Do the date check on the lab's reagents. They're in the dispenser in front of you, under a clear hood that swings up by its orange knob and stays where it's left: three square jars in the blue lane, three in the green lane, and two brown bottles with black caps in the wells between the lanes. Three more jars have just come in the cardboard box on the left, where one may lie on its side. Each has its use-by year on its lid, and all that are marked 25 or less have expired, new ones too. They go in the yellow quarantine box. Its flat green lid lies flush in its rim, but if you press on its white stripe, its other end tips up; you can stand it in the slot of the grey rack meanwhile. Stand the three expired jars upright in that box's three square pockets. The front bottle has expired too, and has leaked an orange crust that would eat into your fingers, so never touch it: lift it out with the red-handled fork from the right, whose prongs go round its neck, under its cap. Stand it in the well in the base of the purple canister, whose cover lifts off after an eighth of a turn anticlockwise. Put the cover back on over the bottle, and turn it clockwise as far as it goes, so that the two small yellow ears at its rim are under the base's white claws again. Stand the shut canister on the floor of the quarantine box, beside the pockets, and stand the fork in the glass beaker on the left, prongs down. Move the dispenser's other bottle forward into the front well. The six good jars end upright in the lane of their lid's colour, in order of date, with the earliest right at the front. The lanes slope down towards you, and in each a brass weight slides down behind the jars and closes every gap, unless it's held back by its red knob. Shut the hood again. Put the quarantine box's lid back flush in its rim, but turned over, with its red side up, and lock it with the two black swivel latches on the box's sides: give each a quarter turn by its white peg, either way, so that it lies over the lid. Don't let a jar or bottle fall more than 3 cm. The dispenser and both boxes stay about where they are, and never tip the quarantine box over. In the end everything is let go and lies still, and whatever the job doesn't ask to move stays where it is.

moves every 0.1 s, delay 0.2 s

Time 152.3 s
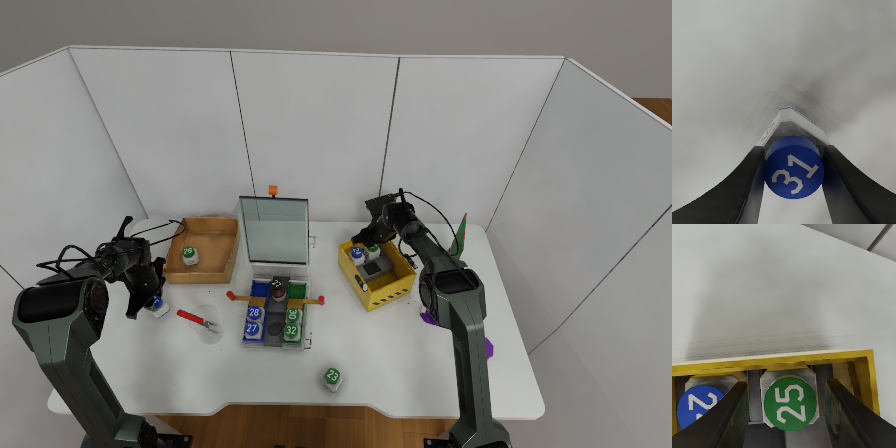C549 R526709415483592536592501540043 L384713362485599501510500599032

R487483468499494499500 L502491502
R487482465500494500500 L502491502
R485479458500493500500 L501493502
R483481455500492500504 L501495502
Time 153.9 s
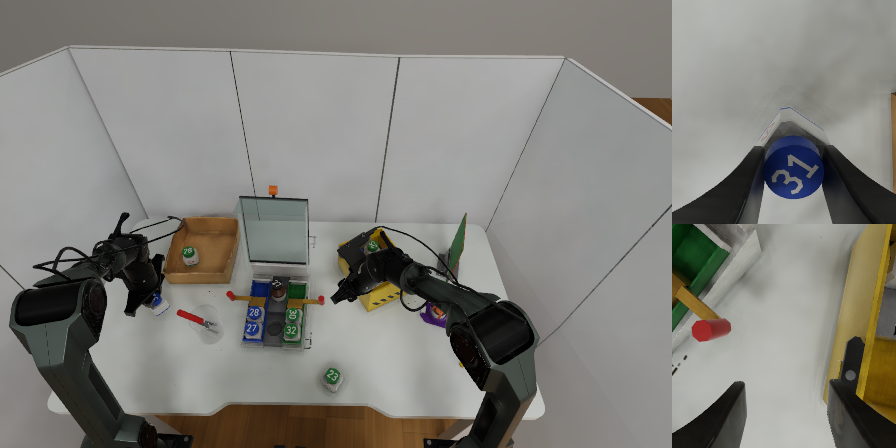C549 R509700365475593527576501566046 L384710362486599502510500599032

R491499456500494499500
R494498466500495499500
R495500467500495499500
R494502463500495500500
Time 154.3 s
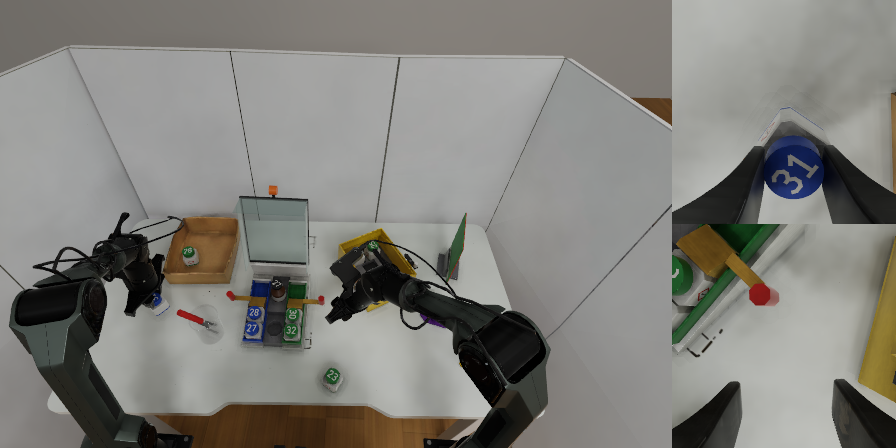C549 R505701354474593525572502570051 L384710362486599502510500599032

R492504456500493499500
R496502467500495499500
R498504468500495499500
R498508465500495500500
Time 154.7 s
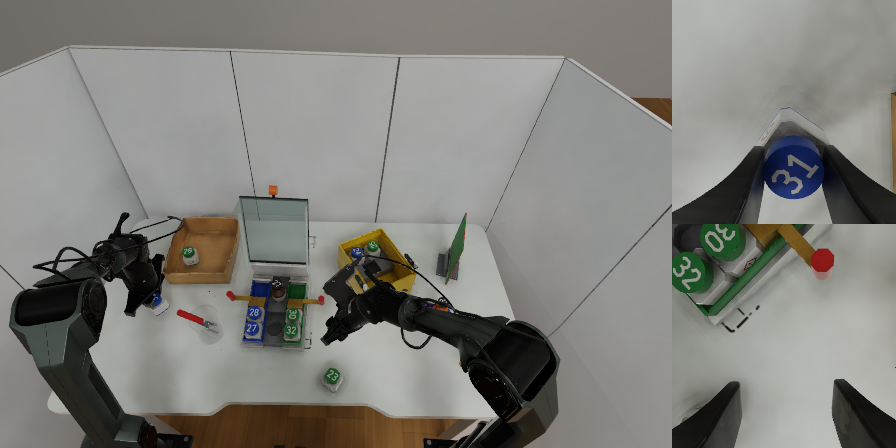C549 R503703344472593523567502574051 L384710362486599502510500599032

R497511461500494500500
R499508469500496499500
R500506474500496499505
R501505477500497500505
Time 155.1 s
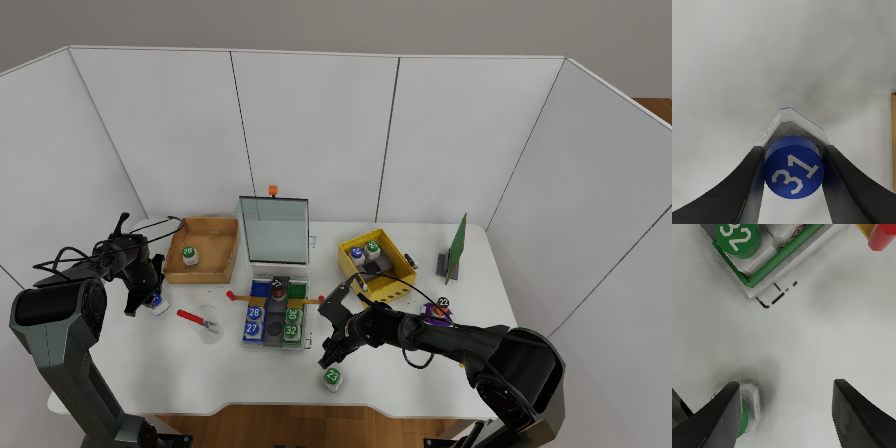C549 R501707334471593521563502578051 L384710362486599502510500599032

R502506478500496500500
R502505481500497499500
R503503484
R503502486500498499500
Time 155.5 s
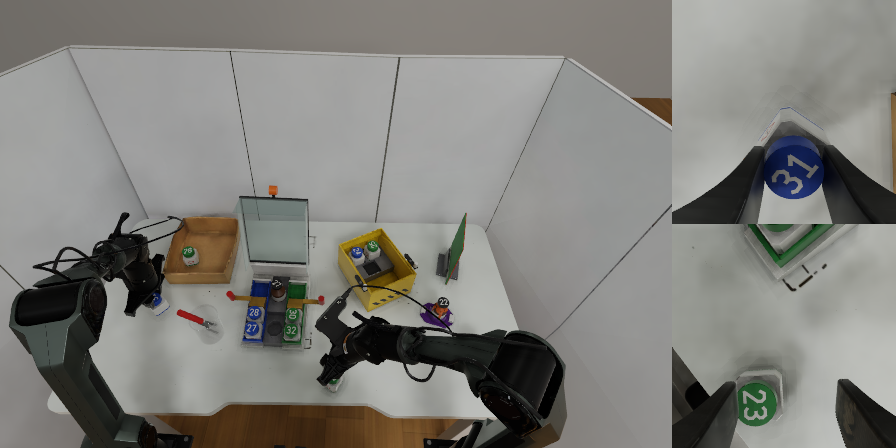C549 R500710327470593520559502580055 L384710362486599502510500599032

R504502488
R504502488
R504502488501498500500
R504502488
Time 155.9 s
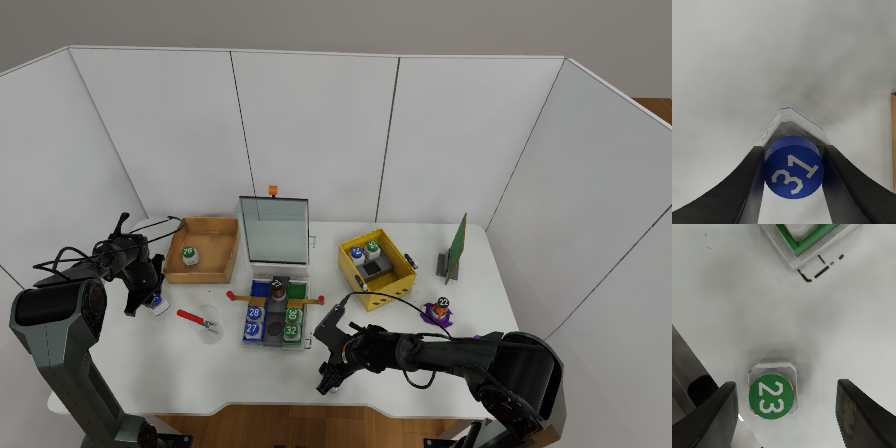C549 R500711324470594519558502581055 L384710362486599502510500599032

R504500491
R504498494
R505498496
R505498497
